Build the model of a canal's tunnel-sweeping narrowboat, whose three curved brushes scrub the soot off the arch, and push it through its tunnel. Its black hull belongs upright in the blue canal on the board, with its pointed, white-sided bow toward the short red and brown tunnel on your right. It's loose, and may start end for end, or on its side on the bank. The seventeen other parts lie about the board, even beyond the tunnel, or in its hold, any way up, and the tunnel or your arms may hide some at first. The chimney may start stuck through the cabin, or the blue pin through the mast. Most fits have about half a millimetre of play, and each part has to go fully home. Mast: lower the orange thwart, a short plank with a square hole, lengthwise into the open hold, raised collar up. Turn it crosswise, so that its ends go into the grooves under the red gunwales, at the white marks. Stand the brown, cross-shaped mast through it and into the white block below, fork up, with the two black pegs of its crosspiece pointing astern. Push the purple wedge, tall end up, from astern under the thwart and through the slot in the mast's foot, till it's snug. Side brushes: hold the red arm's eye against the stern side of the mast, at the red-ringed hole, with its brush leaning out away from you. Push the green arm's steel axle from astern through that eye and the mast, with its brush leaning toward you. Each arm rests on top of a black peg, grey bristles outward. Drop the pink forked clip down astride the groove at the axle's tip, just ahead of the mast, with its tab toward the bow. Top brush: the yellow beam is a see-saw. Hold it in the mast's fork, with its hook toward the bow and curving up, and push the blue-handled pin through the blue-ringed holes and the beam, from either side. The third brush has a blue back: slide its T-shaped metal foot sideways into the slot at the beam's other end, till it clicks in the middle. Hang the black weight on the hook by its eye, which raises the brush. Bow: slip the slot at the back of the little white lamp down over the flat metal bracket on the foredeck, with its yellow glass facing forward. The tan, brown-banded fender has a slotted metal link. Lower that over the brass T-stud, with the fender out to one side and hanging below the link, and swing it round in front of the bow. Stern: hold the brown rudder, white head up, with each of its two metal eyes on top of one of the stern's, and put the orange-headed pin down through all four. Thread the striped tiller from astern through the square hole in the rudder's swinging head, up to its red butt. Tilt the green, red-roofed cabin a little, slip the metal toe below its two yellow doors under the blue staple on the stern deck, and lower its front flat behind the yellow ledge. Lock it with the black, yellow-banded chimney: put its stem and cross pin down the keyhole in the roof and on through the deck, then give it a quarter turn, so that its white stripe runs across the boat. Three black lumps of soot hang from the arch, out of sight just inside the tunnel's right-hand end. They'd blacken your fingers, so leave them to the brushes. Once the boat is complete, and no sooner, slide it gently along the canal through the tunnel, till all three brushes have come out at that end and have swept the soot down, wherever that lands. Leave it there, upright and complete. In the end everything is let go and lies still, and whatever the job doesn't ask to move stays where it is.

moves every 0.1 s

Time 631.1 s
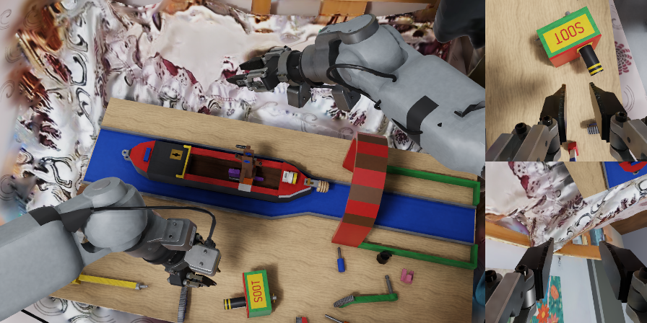C566 R500730399429562534444480420043e602657301 L494761305540591491476501403021e387671263

R501481511501505506500 L511501474499502499500
R500483509500505506507 L513502476
R503479513499508508507 L518504475
R506474515500509509505 L524504467499502499500
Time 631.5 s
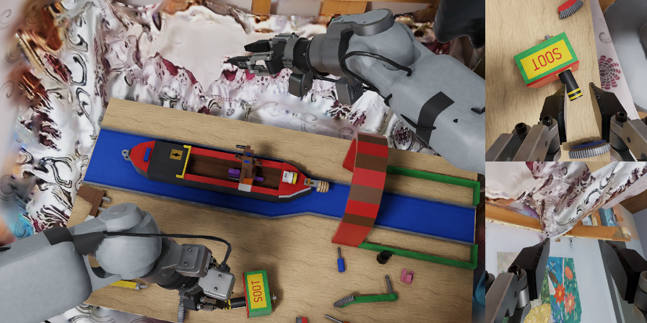C566 R502722404427555541438474426050e605658300 L500762296541591491476501403021e388672264

R503483509500505506500 L516503477
R503485508500505506507 L518506481
R507481512499508508507 L524508481500501499500
R511477514499510509505 L530509474499503499500
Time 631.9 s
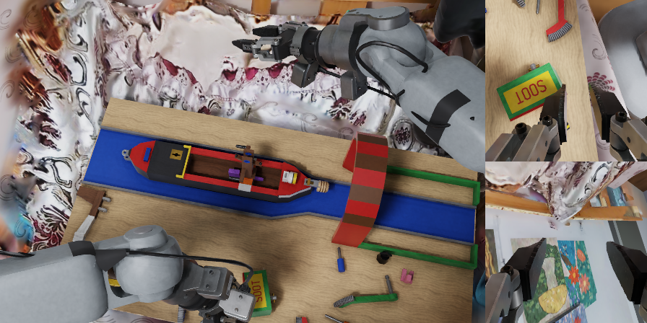C566 R505715409427548548434467433056e608659298 L509764289542590490475501403021e391673269

R505484508500506506500e504496497 L519507482
R506486507499505505507e504496497 L520509487
R511484509498508506507 L527512490500501499500e523499531
R515479513499510508505 L533514485e530499537
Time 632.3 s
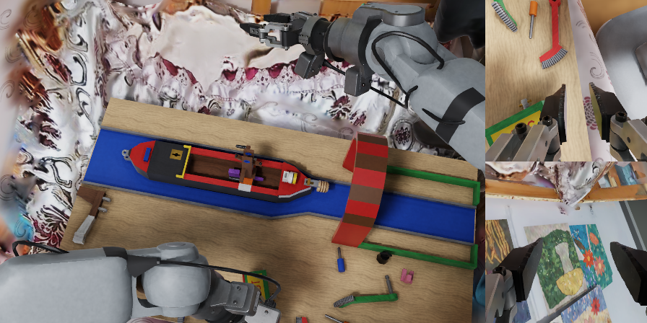C566 R509709413429543555430460441062e611658297 L520767284543590489473502404021e397675279

R508485507500505506500 L518511491
R508487506499505506507 L519513495499502500500
R513485508498508507506 L527517499e531503529
R518482511498510508505 L533519498e538503533
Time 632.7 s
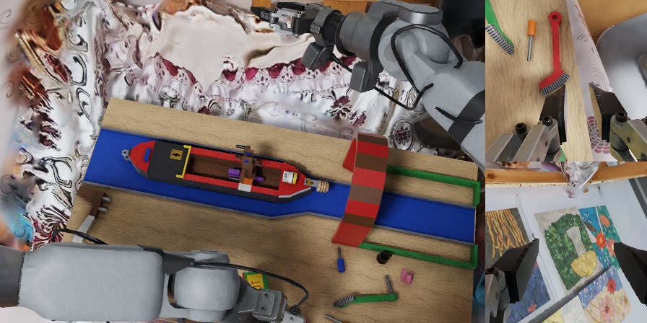C566 R515704417431539562428452450068e615659295 L530772282544589488472501404021e407676290

R510487506499506505500 L518513500
R512488505498506506507 L516513502
R516487506497508508506 L520515504499501500500e528497519
R519486508498509507500 L522515504e532493520
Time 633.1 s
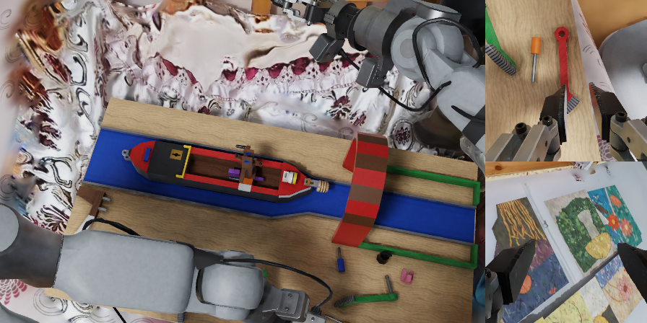C566 R521699420435535568428444460073e618659293 L539777283544589487470500404021e418676298

R511491504498506504500 L511512506
R508493501498504504507 L506508504
R510492502499504505507 L504506501e514486507
R511492503499505504505 L504506500e517480508
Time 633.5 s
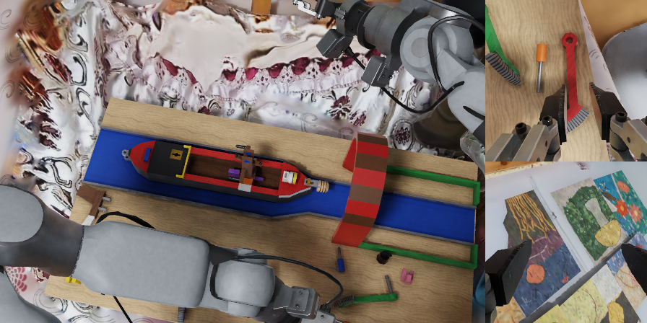C566 R526697421438534571428439467079e621660291 L542779284544589487471500404021e424673302

R507495502499504503500 L500506503
R504495501499502503500 L500505502
R505495501499502503500 L501503501e511487504
R506496502499503502500 L502503500e514483504
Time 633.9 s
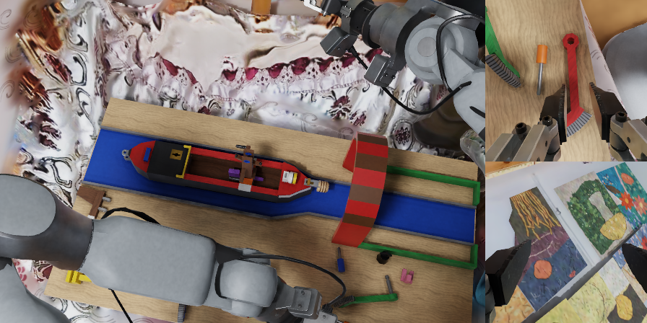C566 R528696421440533573429436471080e622660290 L543780284544589487470500404021e428669303

R506496502499503502500 L500504503
R504495501499502502500 L500504502
R503495501 L501503501
R501496501 L500502500e509490502
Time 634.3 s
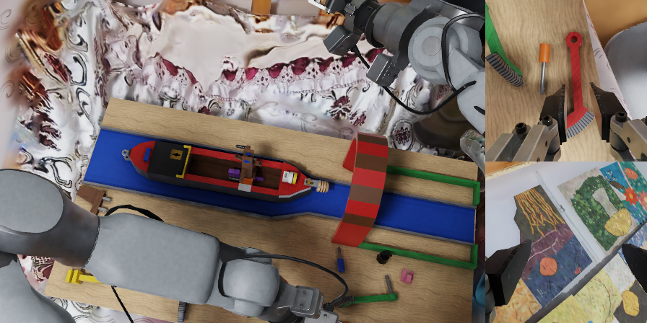C566 R530695422441533574429435473080e623660290 L543781284544589487470500404021e430666304

R499497501 L500502500e508489502
R499497500 L498502502
R500497500 L499502500
R499497501
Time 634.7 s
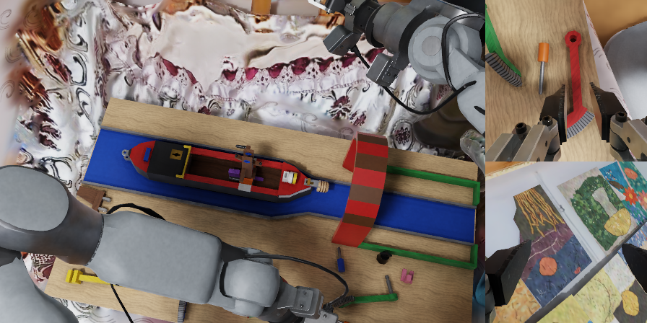C566 R530695422441533574429435473080e623660289 L543781284543589487470501405021e432664305

R500498501
hold
hold
hold
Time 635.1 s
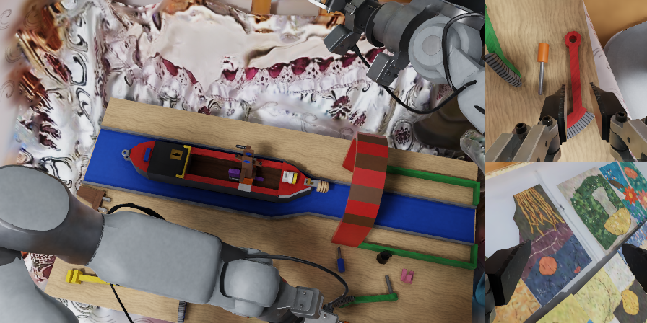C566 R530695422441533574429434473080e623660289 L543781284543589487470500405021e432664305

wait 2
L502504500
L504508499501500499500
L505511497
L504512495e513502505
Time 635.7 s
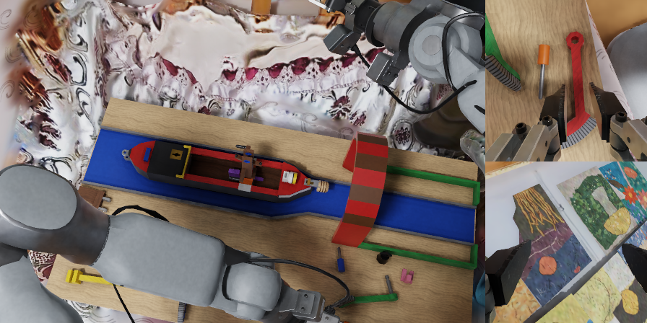C566 R530695422441533574429434473080e623660290 L545784284544589488470502404021e434666306

L505510497e514499505
L502508499
L502505501
L502505499
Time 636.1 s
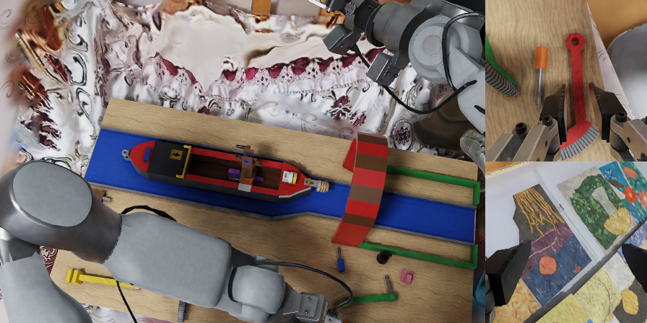C566 R530695422441533574429434473080e623660290 L546787284544589488470502405021e438666307

L502506498
L503507497
L503507498
L501504499499501500480
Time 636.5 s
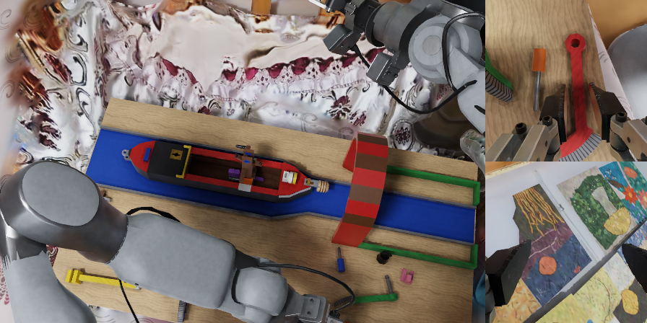C566 R530695422441533574429434473080e623660290 L547789283544589488470502405017e439668308

L500502499500500500480
L500501500500500500488
L499500498500500500492
L499501498499500500492
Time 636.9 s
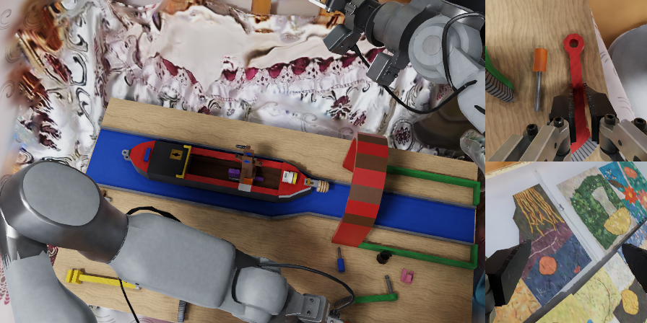C566 R530695422441533574429434473080e623660290 L547789283544589488470502405009e439668308

L499501498499500500492
hold
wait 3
L500493500
L500485500
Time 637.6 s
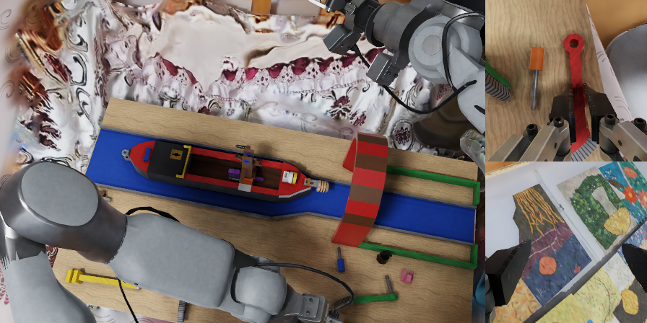C566 R530695422441533574429434473080e623660290 L547788283544589487470500404009e439667308

L502478502504504499492
L503475502509508499492
L501476503513511499492
L501478504514513499492
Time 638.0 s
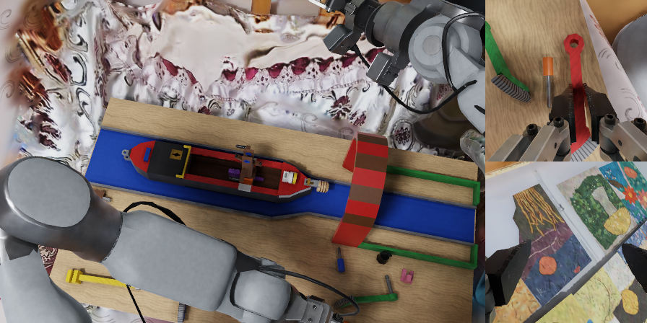C566 R530695422441533574429434473080e623660290 L547780284543590494460513409009e439659306

L499479507514513499492
L497480509515513500492
L495479510515513500492
L495479511515513500492
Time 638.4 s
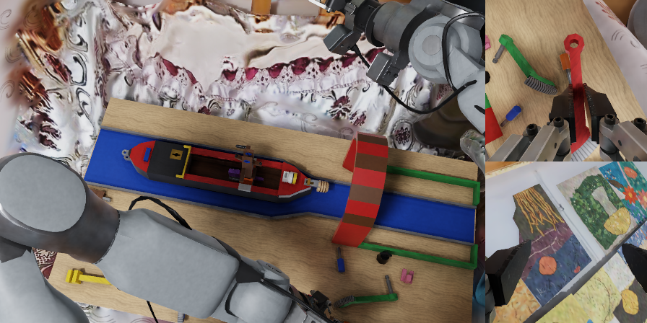C566 R530695422441533574429434473080e623660290 L545772289543590505444531423009e441648303

L494479514515513500492
L494479515514513500492
L493478518514513500492
L492478520515513500492
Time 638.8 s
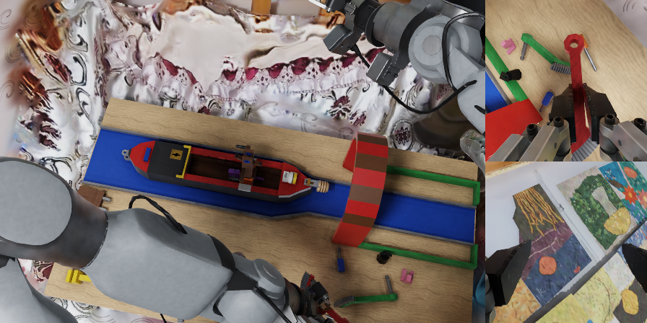C566 R530695422441533574429434473080e623660289 L543764295545588515431545443009e440637298

L491478521515513500492
L491478521515513500492
R500500493496500502500 L490478523515512499492e484482482
R500501486492501503500 L490478523515512500492e483485482
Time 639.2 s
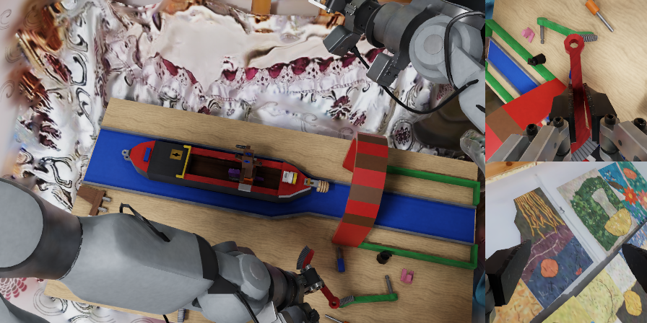C566 R530695420441535573430432476080e623660289 L540755304549583525423555468009e436628291

R502500475488501504500 L490480522513511500492
R502499465486500505500 L492480521513511500492
R502498473490500503500 L494486516509507500492
R502499473491500503486 L495487513508506500492
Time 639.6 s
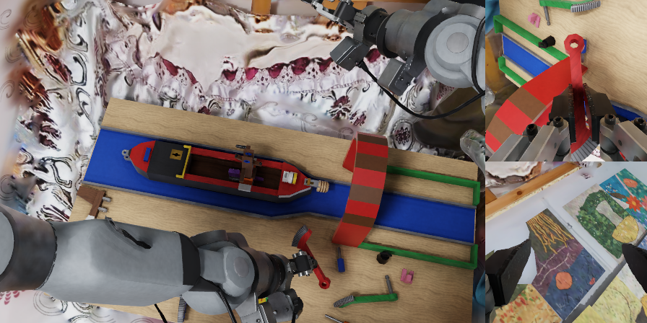C566 R531695410440544567434425490078e628658284 L537749311552579531420558488009e432623285

R501500466489500504486 L494486515509508499492
R504498465489500504490 L494485517510508499492
R502498464490499503482 L493486517510507500492
R503499463489500503484 L494486517510508500492
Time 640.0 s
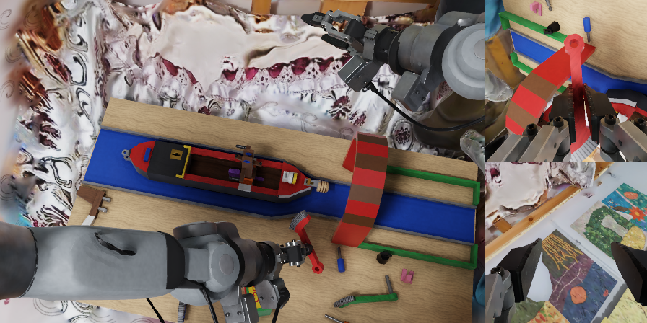C566 R533696396438551560439421503059e633657278 L534744317557574535419559506009e429621280

R504499462489500504489 L494485518509508500492e487498489
R501498476494499502500 L495490512505504500492e489501493
R502500476494500502484 L496490512506504499492
R502501467491500503484 L496489513509507500492
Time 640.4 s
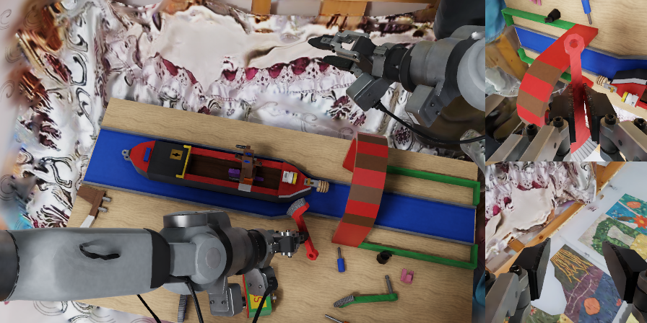C566 R534696384436555553442420513044e638656273 L532740322560571537420558519009e425620277

R505499462490500503488 L494486517510508500492
R502499477494500502500 L496490511506505500492
R501499477494500502500 L495491512506504499492
R502502468490500503500 L496489512508507499492
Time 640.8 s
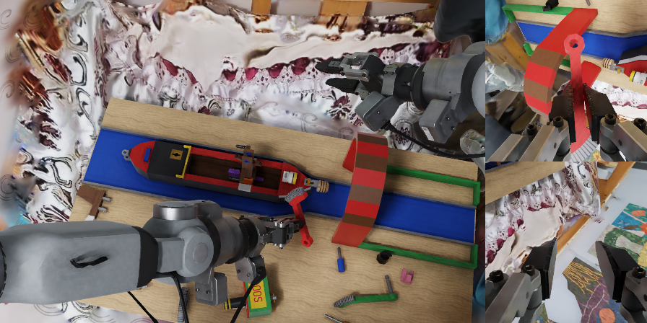C566 R536695372434559547446420524037e641656268 L530736326564566539423555533009e423619275

R503501463489501504500 L494487516510507500492
R502501477494501502500 L496491511506504500492
R500502476493500502500 L496490511506505500492
R500504468488500503500 L496488513509508500492
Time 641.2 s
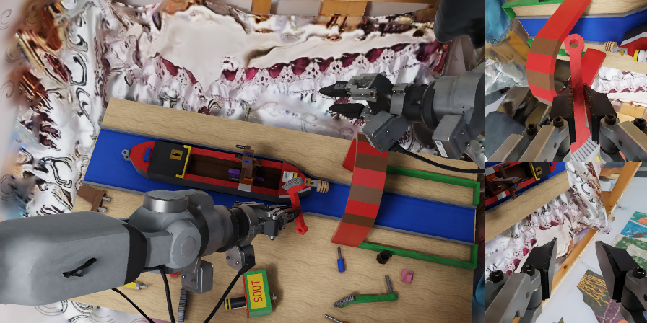C566 R536696361431561539450421535037e645657263 L529733330567563539427550545009e421619273

R502503469489500503500 L495487516510507499492e489504495
R499505469488501504500 L494487516511509499492e488506495
R497508466485501505500 L494486517512511500492
R498507476490500503500 L494491513508506500492
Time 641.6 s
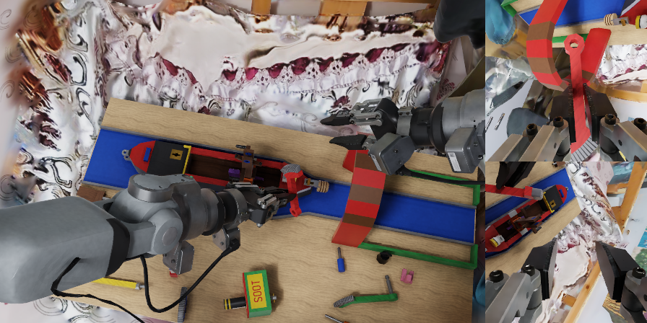C566 R536697348428563529455426549037e647658259 L526728336573556539434542562009e418621271

R495508483489500504500 L495489513509506500492
R491510483486501505500 L496488511512510500492
R495511490489501503500 L496490512509507499492
R494510496493500502500 L497493508505504499492
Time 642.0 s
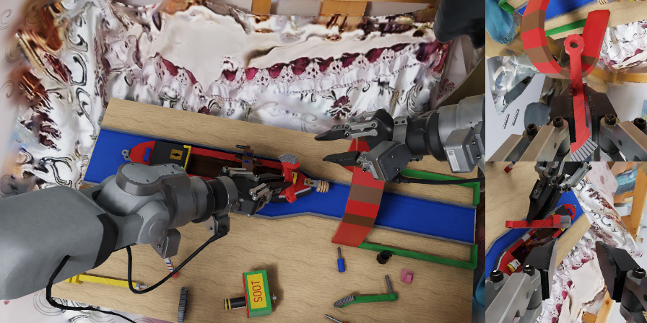C566 R533700343425563519459432560037e647659260 L525725340577551538441534573009e416621270

R492510499494501501500 L499495505505504500492
R492511499494501501500 L499495505505503500492
R493509499495500502500 L499496504503502500492e495504499
R496507500497500501500 L499498502502502500492e495504499
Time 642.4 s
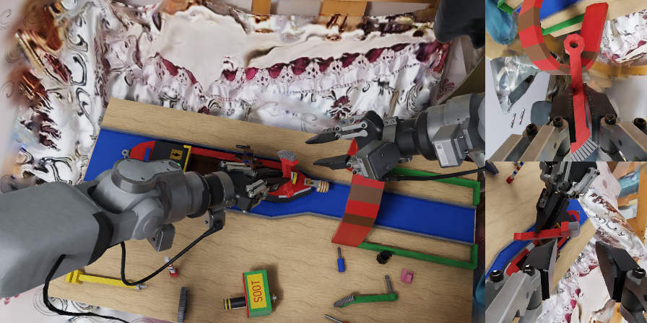C566 R530703342423562516461435566037e645659263 L524724341578550537444530577009e415622270

R497506500 L501497501
R496505501 L501497500
R496506501 L501498500
R496506500 L501498500
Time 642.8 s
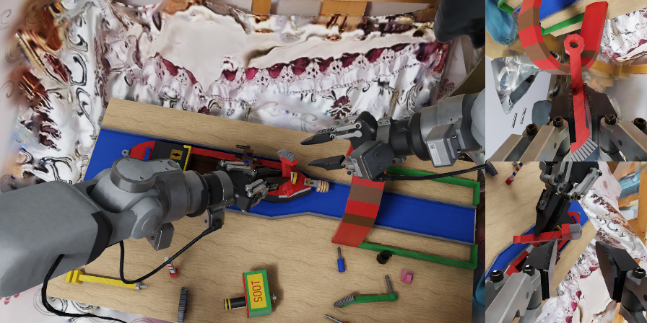C566 R528704343423562515461436566037e644659264 L524724341579549537445529578009e415623270

R496506500 L501498500
R498505500 L501498500
R499504499 L501498500
R500503499
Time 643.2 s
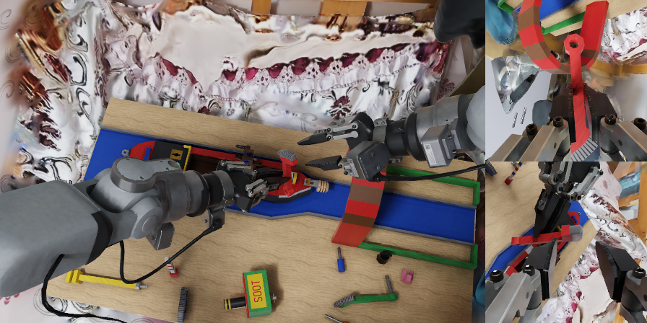C566 R527705343423562515461436566037e644659265 L524723341579549537445529578009e415622270

R501503499
R501502499
R500502499
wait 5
R497503501
R494506501
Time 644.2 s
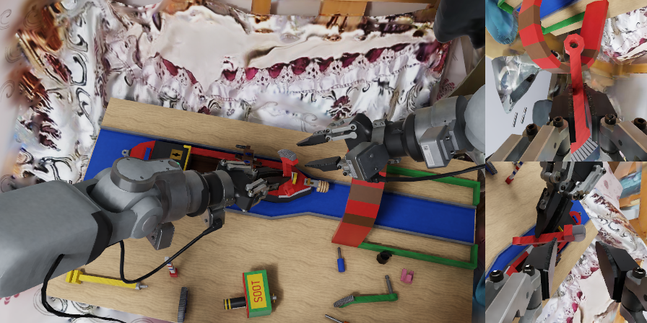C566 R526706343423563515461436566037e644659265 L524723341579549537445529578009e415622270

R491507502
R491507502
R492506502
R494505501
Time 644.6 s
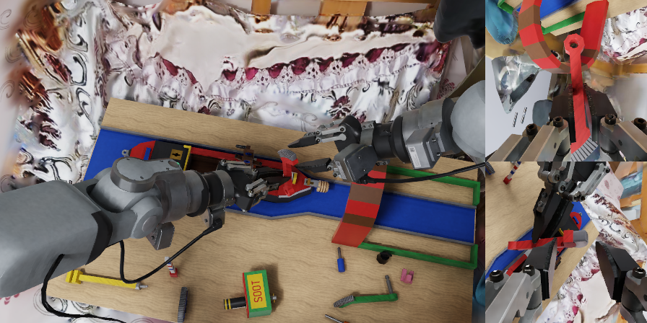C566 R523709344423563515461436566037e642659267 L524723341579549537445529578009e415622270

R496503501
R496503501
R495503502
R495504502
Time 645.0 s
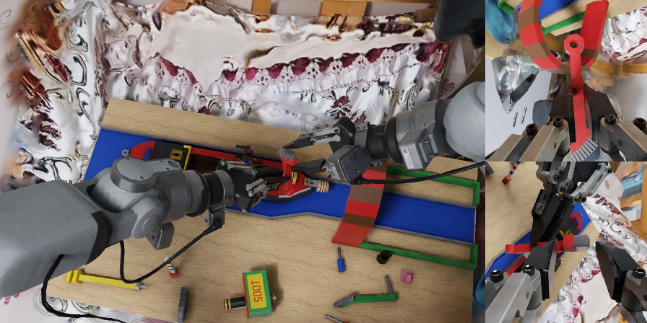C566 R521710344423563515460436566037e642659268 L524723341579549537445529578009e415622270

R496503501
R498502501500501500463
R499500501500500500463
R499500500500500500475
